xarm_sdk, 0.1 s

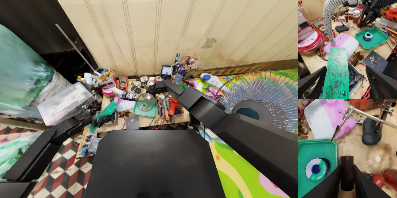R 583 52 58, 8 59 -81, 98 -19 -4, 26. L 407 309 149, 66 -48 -57, -59 -81 0, 85. Base. Camera 217 23 646, 50 0 -87, 0 -100 0
right.set_servo_cartesian([583.1, 51.8, 57.9, -177.4, -36.3, 77.5])
right.set_gripper_position(217)
left.set_servo_cartesian([407.5, 309.4, 148.9, -179.6, -55.2, -36.6])
left.set_gripper_position(721)
base.move(0.0, 0.0, 0.0)

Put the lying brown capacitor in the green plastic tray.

right.set_servo_cartesian([559.4, 36.7, 65.6, -173.0, -33.5, 79.7])
right.set_gripper_position(121)
left.set_servo_cartesian([407.5, 309.3, 148.8, -179.6, -55.2, -36.6])
left.set_gripper_position(732)
base.move(-0.1, 0.1, 0.0)
